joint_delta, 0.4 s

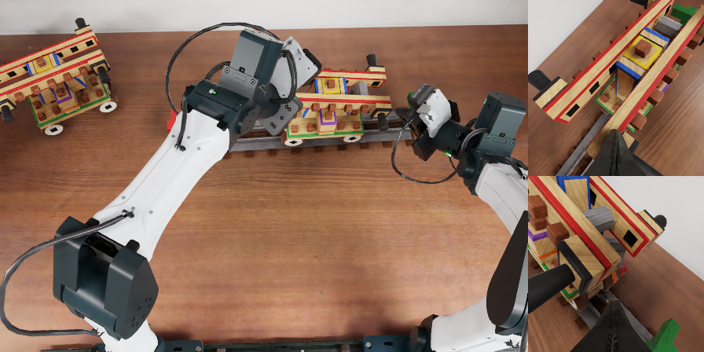R joints -16 98 52 7 -48 -47, 433 -241 153, 70 58 -42, 70 -68 22, 0. L joints -29 107 94 -37 7 20, 432 -14 227, 50 -43 -75, -74 -66 -13, 0. Camera 31 29 898, 35 0 -94, -3 -100 -1

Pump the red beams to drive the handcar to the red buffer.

R495498518483488481500 L510483468511504510500
